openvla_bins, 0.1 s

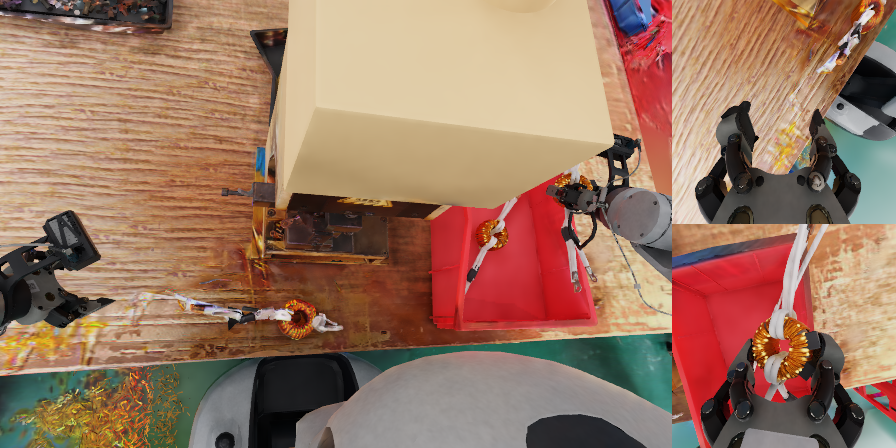R 462 -60 865, -7 -25 97, 97 20 12, 77. L -360 81 643, 30 -8 95, 56 82 -11, 74. Camera 880, 22 -26 -94

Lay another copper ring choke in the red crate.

122 130 128 128 127 127 76 128 128 128 128 128 128 158
